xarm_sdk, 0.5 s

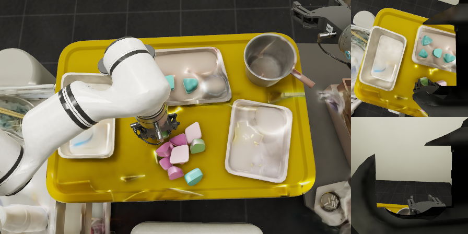R 521 -225 179, 81 13 -58, 15 -99 -2, 62. L 321 78 18, 0 0 -100, 31 -95 0, 30. Camera 164 4 700, 27 6 -96, 0 -100 -6
right.set_servo_cartesian([520.7, -224.6, 179.4, -178.4, -54.8, 7.4])
right.set_gripper_position(850)
left.set_servo_cartesian([321.3, 78.4, 18.4, -179.9, 0.1, 18.1])
left.set_gripper_position(415)

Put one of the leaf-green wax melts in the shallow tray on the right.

left.set_servo_cartesian([321.9, 79.1, 63.9, -179.9, 0.0, 18.0])
left.set_gripper_position(0)
